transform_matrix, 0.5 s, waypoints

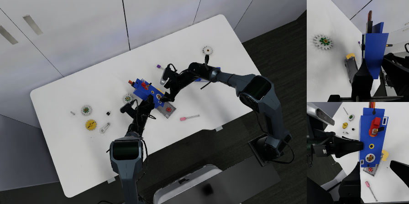R 403 -23 165, 7 57 -82, 70 -61 -37, 83. L 409 63 151, 66 -60 -44, -2 -60 80, 46. Camera 132 192 1229, 23 -13 -96, -43 -90 2
right matrix: 0.709 0.702 0.069 0.403 0.547 -0.609 0.574 -0.023 0.445 -0.369 -0.816 0.165; gripper: 0.083
left matrix: 0.748 -0.015 0.664 0.409 0.524 -0.601 -0.604 0.063 0.408 0.799 -0.441 0.151; gripper: 0.046

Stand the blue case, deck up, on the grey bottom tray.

right matrix: 0.732 0.681 0.023 0.398 0.541 -0.601 0.588 -0.019 0.414 -0.418 -0.808 0.159; gripper: 0.084
left matrix: 0.749 -0.010 0.662 0.410 0.526 -0.599 -0.604 0.064 0.403 0.801 -0.443 0.150; gripper: 0.030
